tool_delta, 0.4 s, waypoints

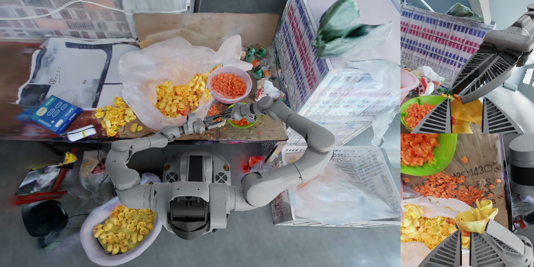R 126 1091 694, -62 72 30, -35 9 -93, 14. L 124 1111 679, 96 -4 28, 25 -33 -91, 50. Camera 1268, 0 89 46, 100 0 0

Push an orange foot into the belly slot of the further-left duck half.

R500500502500500500510 L501500500500500500491
